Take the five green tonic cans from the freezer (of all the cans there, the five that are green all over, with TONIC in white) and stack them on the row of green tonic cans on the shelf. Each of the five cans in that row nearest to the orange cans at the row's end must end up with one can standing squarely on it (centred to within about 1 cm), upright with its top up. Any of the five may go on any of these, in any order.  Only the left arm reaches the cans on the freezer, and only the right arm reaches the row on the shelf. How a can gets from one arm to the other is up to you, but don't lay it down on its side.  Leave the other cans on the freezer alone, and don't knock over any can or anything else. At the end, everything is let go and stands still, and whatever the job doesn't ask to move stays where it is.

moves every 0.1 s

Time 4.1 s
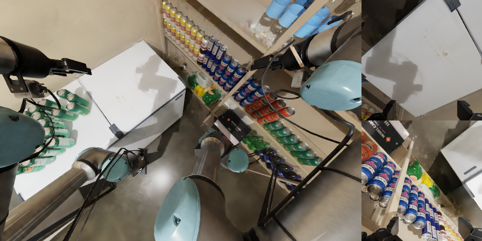C575 R585591329496588548400497496087 L406588318499587549400503493087

L495503501499500502492
L491507502498499503492
L478517504496498503492
L466527506494497502490
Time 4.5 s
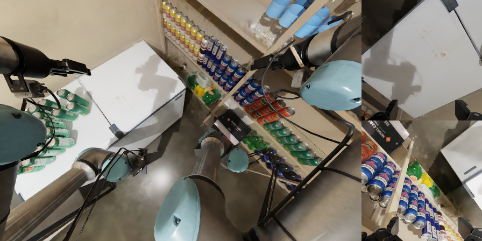C575 R585591329496588548400497496087 L403589318498588548400501493081

L449540509492496501500
L436550511490495500500
L424559513488494499500
L417564514487493498500
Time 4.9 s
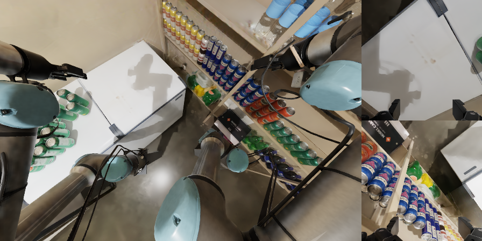C575 R585591329496588548400497496087 L390600321495591540401500489077

L413567514487493498500
L411569514486493497500
L410570514486493497500
L409569515487493497500
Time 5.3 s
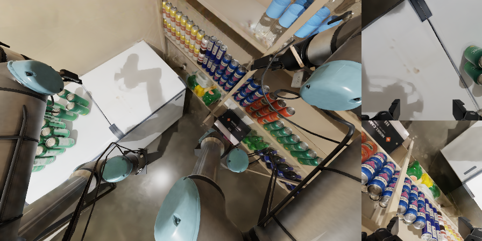C575 R585591329496588548400497496087 L369616325495596529401500483077

L409569515487493497500
L409569515487493497500
L409570515487492497500
L409570515486492497500
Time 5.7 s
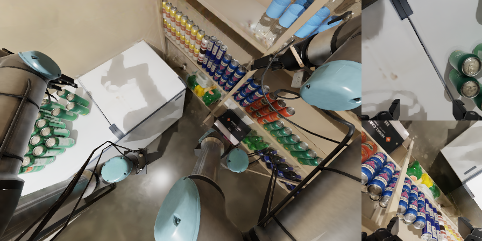C575 R585591329496588548400497496087 L347633328496598518403500477077

L410569515487492496500
L411568515487493496500
L419562513488494496500
L428556511489494497500
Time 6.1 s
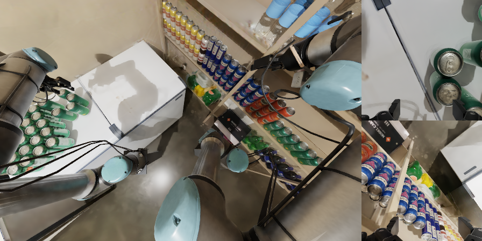C575 R585591329496588548400497496087 L327649332498600507404500471077

L444544509491496497500
L457534506493497498500
L472522504496498499500
L483513502
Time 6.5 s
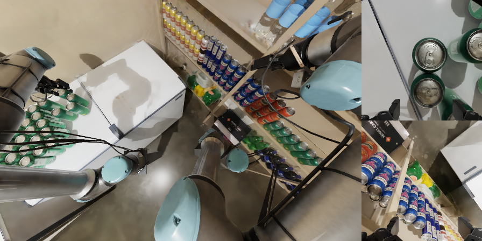C575 R585591329496588548400497496087 L316657334500600501405500469077

L490507501
L495503501
L497502501
L498501501
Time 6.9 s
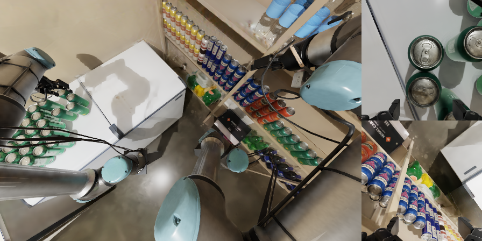C575 R585591329496588548400497496087 L314659334500600500405500468077

hold
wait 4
L503502497
L505505494
L507515491
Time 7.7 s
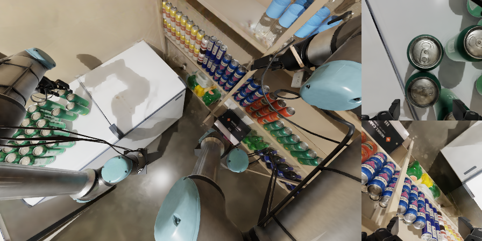C575 R585591329496588548400497496087 L314660334500600500405500468077

L508524489
L507531491
L505536494
L503534496
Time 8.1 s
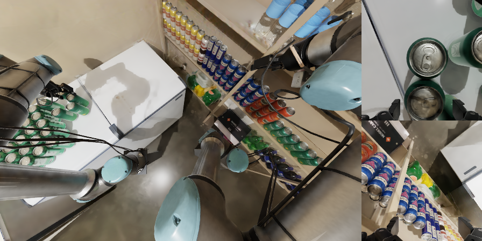C575 R585591329496588548400497496087 L315666332500600500405500468077

L502531498
L502522499
L502514499
L501508499
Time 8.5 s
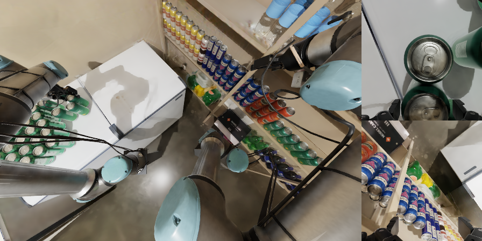C575 R585591329496588548400497496087 L315671332500600500405500468077

L501505499
L501503499
L501502499
L501502499
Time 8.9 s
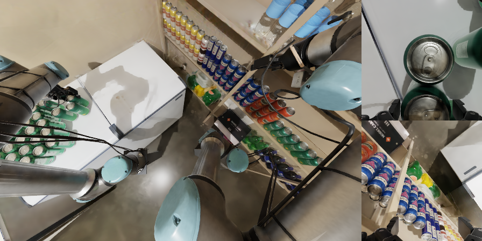C575 R585591329496588548400497496087 L316672332500600500405500468077

hold
hold
hold
hold
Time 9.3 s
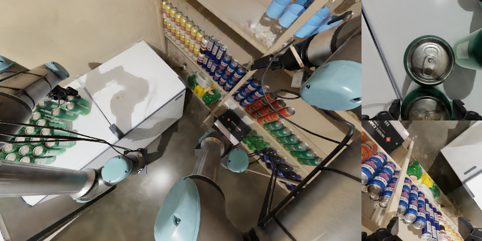C575 R585591329496588548400497496087 L316672331500600500405500468077

L500499501500500500460
L500499501500500500460
L500499501500500500460
hold
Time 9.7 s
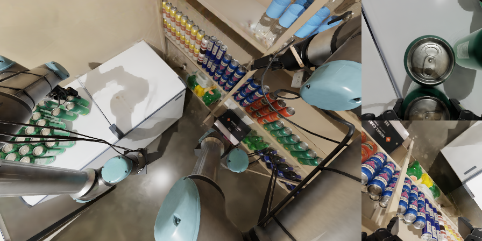C575 R585591329496588548400497496087 L316672331500600500405500468066

L500499500500500500460
L500499500500500500460
L500493500500500500460
L500487500500500500460
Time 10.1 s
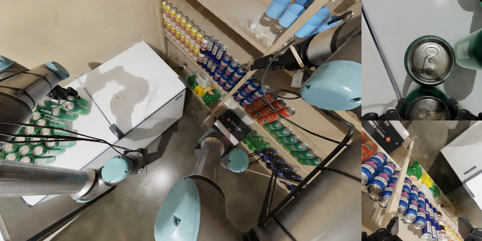C575 R585591329496588548400497496087 L316672331500600500405500468063

L500471500
L499455501
L499440501
L500430500
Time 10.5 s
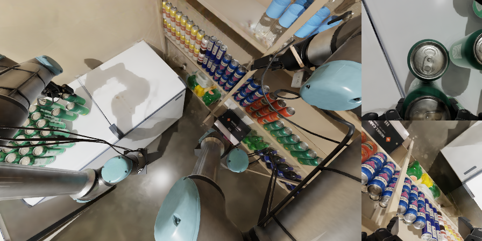C575 R585591329496588548400497496087 L316663331500600499405500468063

L500424500
L500420499
L507422502
L514424505
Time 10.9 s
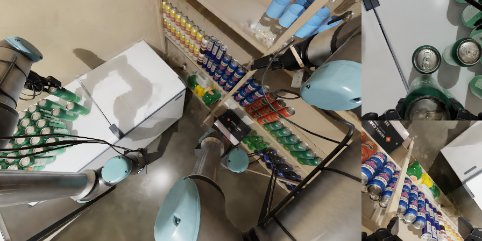C575 R585591329496588548400497496087 L316645332500600499405500468063

L533439512
L550454519
L571473527
L587487534
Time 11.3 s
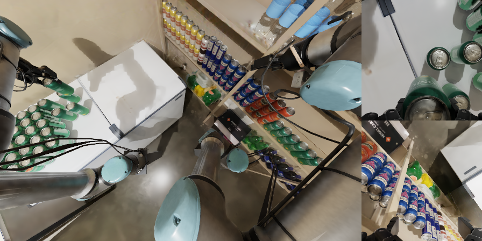C575 R585591329496588548400497496087 L327633336500600500405500468063

L598500537
L604509539
L606513540
L608516541
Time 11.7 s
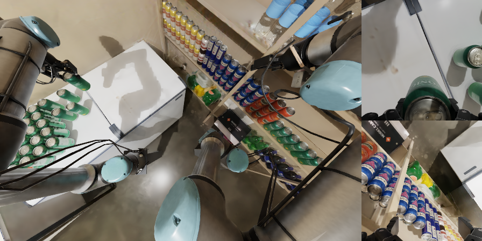C575 R585591329496588548400497496087 L351634346500600499405500468063

L608517541
L609518541
L609518541
L609519541
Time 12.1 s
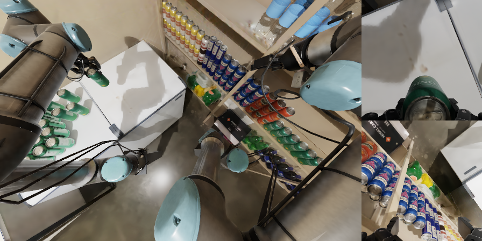C575 R585591329496588548400497496087 L377638356500600500405500468063

L609519541
L609520541
L609520541
L609520541
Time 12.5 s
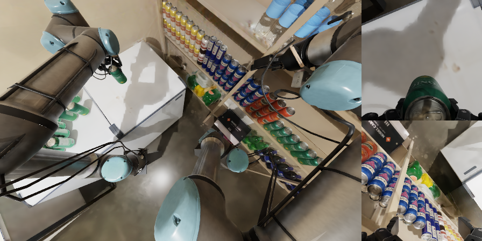C575 R585591329496588548400497496087 L403643366500600499405500468063

L609519542
L609519542
L610519542
L610519543
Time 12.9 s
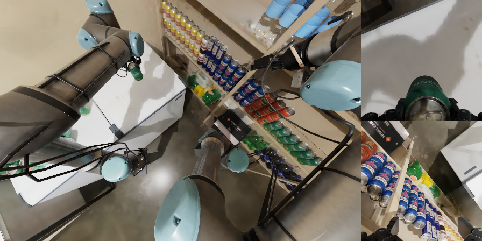C575 R585591329496588548400497496087 L429648376500600499405500468063

L607525542
L605530541
L590538535
L577545529
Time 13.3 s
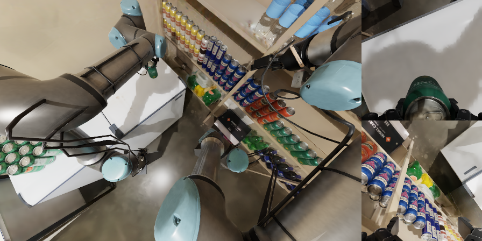C575 R585591329496588548400497496087 L453654386500600500405500468063

L556542521
L539536515
L524525509
L514516505
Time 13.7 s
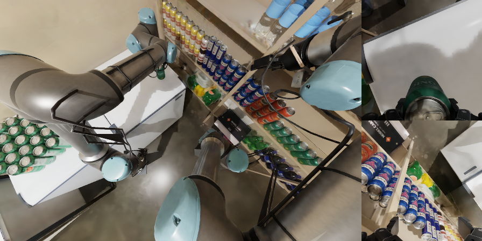C575 R585591329496588548400497496087 L464663390500600500405500468063

L507508503
L503504502
L502502501
hold
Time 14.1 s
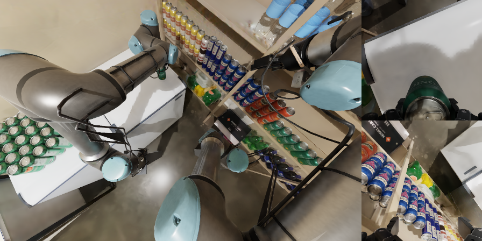C575 R585591329496588548400497496087 L465665390500600500405500468063

hold
hold
L500503500
L499506500
L499510500
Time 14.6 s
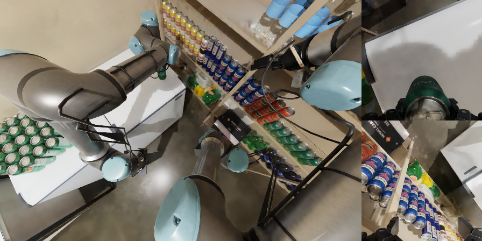C575 R585591329496588548400497496087 L466665390500600500405500468063

L499513499
L499515499
L499517499
L499516499
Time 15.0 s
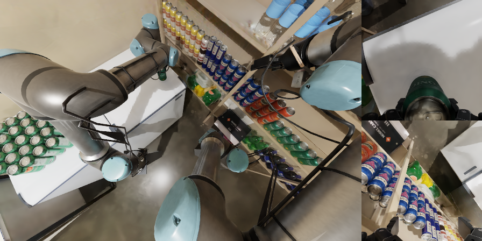C575 R585591329496588548400497496087 L466668390500600500405500468063

L499516499
L499512499
L499508499
L499505499
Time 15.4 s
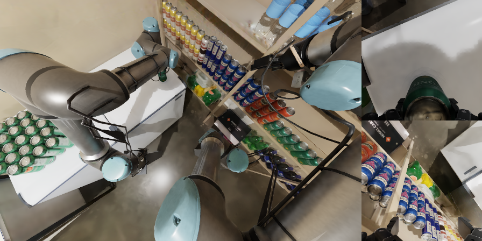C575 R585591329496588548400497496087 L466671391500600500405500468063

L499503499
L499501499
hold
hold
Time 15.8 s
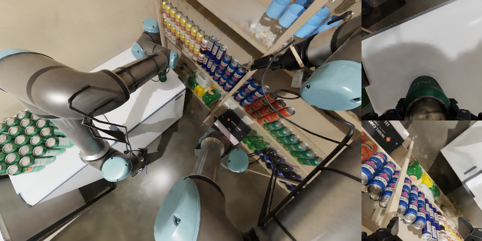C575 R585591329496588548400497496087 L466672390500600500405500468063

hold
hold
R500500500500500500494 L499499500500500500517
R500500500500500500494 L499499500500500500517
R500500500500500500494 L500499500500500500517
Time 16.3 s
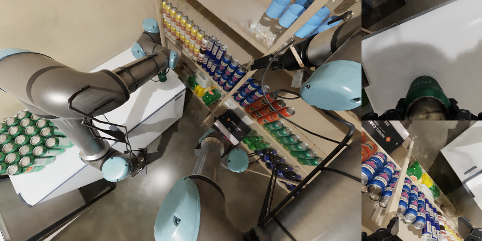C575 R585591329496588548400497496085 L465672390500600500405500468063

L500498500500500500517
R497501501500499499500 L500493500500500500517
R495503503501499497500 L500487500
R487509507502497497500 L501470501
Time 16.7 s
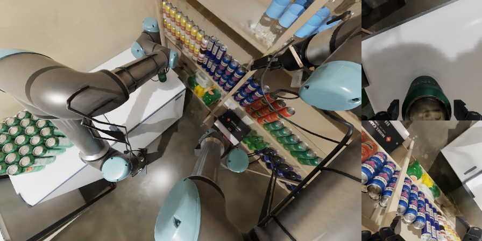C575 R584591329496588548400498495081 L465671390500600499405500468080

R480514510503495498500 L501455501
R469521516505492499500 L495438498
R460527520506490500500 L489426495501502500500
R449533525507487501500 L471431486501505500500
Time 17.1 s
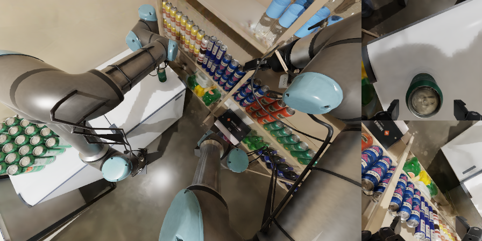C575 R578595333495586551401500490081 L464658390500600499405500469080

R442538528508485501500 L455440477500508500500
R436542531508484502500 L435459467500511500500
R433544532509483502500 L419475459500513500500
R431545533509483502500 L408488453500515500500
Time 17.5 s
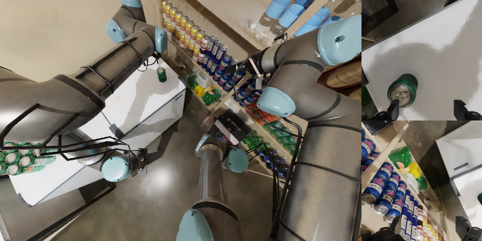C575 R564605340487582555403500477081 L450646383500600500403500476080

R430545533509483503500 L402496449500516500500
R429546533509483503500 L399499448500517500500
R429546533509483503500 L398501447500518500500
R429546533509483504500 L398502446500518500500
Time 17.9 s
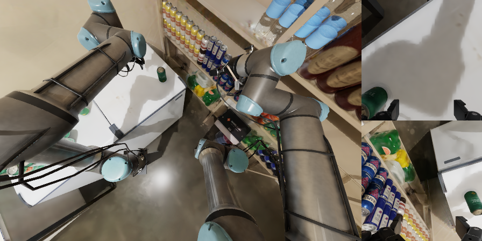C575 R547615349477578559407500463081 L426645371500600500400500490080

R429546533509482504500 L397502446500518500500
R429546532508482505500 L397503446500518500500
R429546532508482505500 L397503446500518500500
R429546532508482505500 L397503446500518500500
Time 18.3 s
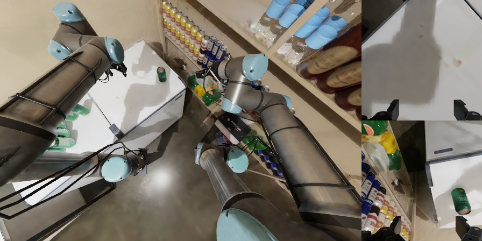C575 R530626357465572560413500450081 L401645358500600500400500505080

R429546532508483505500 L397502446500517500500
R429546532508483506500 L397502446500517500500
R429546532508483506500 L397502446500517500500
R430546532507483506500 L397502446500518500500
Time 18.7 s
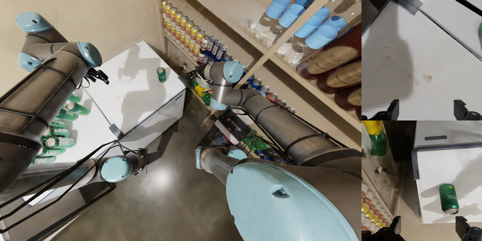C575 R514637365454567559421500438081 L376646346500600500402500520080

R430545532507482506500 L397502446500518500500
R430546532507482507500 L397504446500518500500
R430546532507482507500 L397505446500517500500
R433544530506483507500 L399514448500515500500
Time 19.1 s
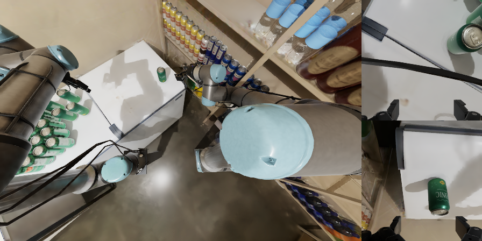C575 R497648373442560555431500427081 L352646333500600500406500534080

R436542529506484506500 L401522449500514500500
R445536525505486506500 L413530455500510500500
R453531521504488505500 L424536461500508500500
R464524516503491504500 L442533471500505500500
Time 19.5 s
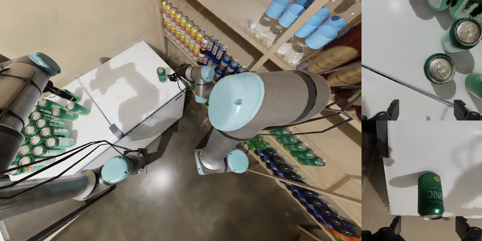C575 R483657379433555549441500420081 L330652322500600500410500543080

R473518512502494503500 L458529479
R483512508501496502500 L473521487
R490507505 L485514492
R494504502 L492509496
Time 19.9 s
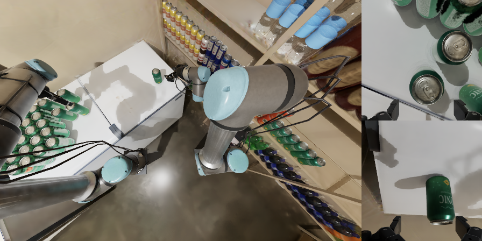C575 R479660382430553547444500417081 L322657318500600500410500544080

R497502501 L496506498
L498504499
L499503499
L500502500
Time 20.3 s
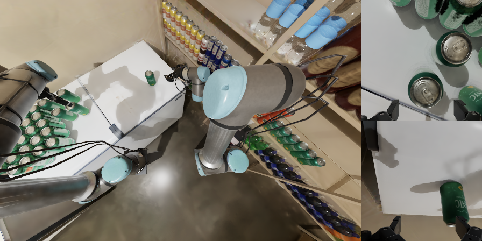C575 R478661382429553547444500417081 L321658318500600500410500545080

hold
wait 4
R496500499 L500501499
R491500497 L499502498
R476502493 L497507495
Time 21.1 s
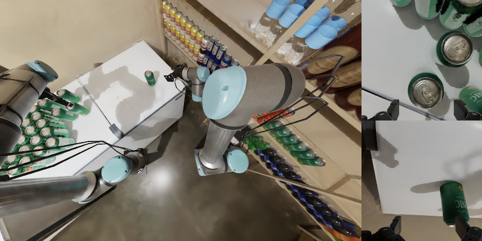C575 R477660382429553547444500417081 L322659318500600500410500544080

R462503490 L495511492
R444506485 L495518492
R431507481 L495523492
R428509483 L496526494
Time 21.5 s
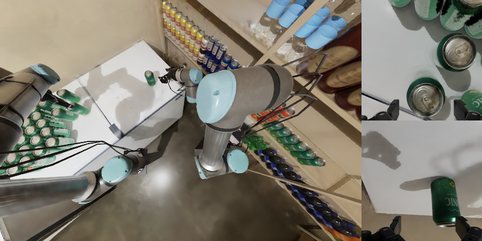C575 R465662379429553547444500417081 L321663316500600500410500545080

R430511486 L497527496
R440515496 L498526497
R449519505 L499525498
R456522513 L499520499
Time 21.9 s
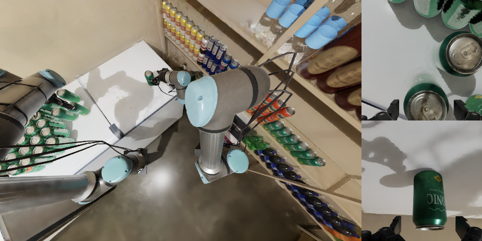C575 R450665377429553547444500417081 L320669315500600500410500545080

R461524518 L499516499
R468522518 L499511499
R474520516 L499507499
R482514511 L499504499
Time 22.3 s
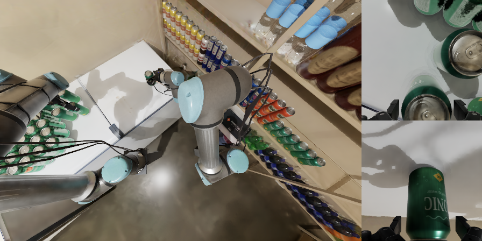C575 R442670381429553547444500417081 L320672315500600500410500545080

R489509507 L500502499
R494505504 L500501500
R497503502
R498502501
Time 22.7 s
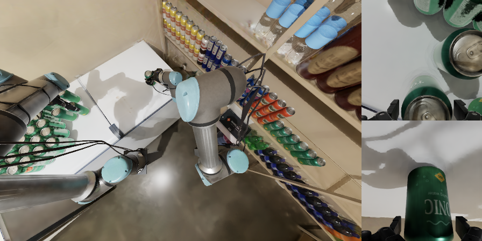C575 R440672382429553547444500417081 L320672315500600500410500545080

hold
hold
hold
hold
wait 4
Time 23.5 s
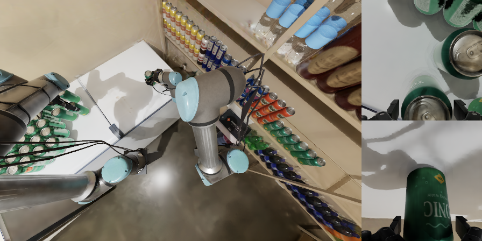C575 R440672382430553547444499417081 L320672315500600500410500545080

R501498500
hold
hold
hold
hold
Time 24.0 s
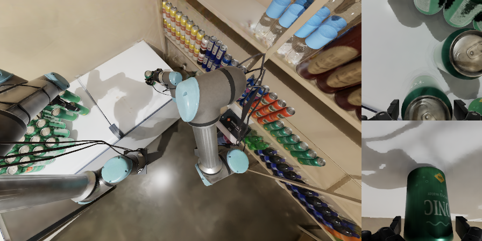C575 R440672382429553547444500417081 L320672315500600500410500545080

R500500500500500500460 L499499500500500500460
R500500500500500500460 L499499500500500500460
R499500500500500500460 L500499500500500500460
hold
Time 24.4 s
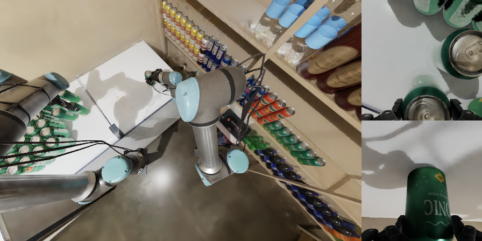C575 R440672382429553547444500417067 L320672315500600500410500544067

R499499500500500500460 L500499500500500500460
R500499500500500500460 L500499500500500500460
R500493500500500500460 L500496500500500500460
R500487500500500500460 L500493500500500500460
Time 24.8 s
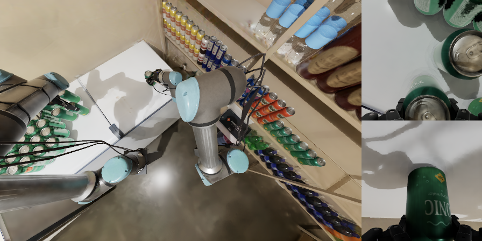C575 R440671382430553547444500417063 L320672315501600499410501544063

R500471500 L500483500
R501456499 L500473500
R514450496 L500463500
R527449493 L500455500
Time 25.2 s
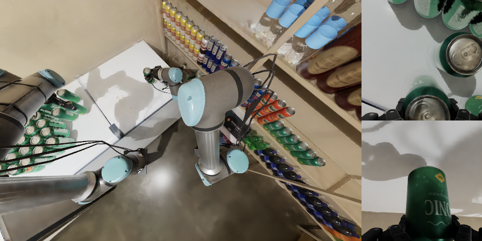C575 R441663382430553547444500417063 L320667315501600499410501544063

R552459486501501500490 L505450503
R574469481501502500490 L510447506
R592477476500503500490 L522453512
R604482472500503500490 L533459518
